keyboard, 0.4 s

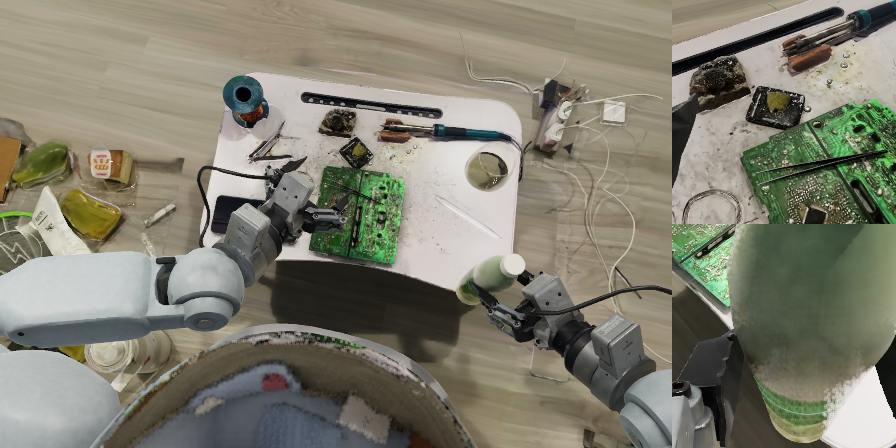R 232 783 122, -44 65 62, 82 1 57, 52. L -13 807 293, 51 50 70, 81 0 -59, 92. Camera 1218, 0 97 25, 100 0 0

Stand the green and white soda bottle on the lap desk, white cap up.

R> a5 r2 w46 q3 x41
